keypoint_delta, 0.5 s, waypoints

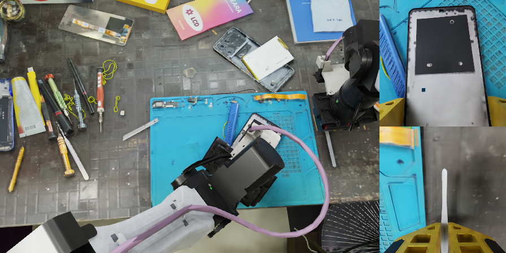R 276 669 241, 0 100 0, 99 0 11, 6. L 103 671 163, 33 81 49, 82 2 -58, 73. Camera 699, 0 94 33, 100 0 0

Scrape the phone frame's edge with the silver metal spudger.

R469465463500496541488498530 L439480476470491537534495485
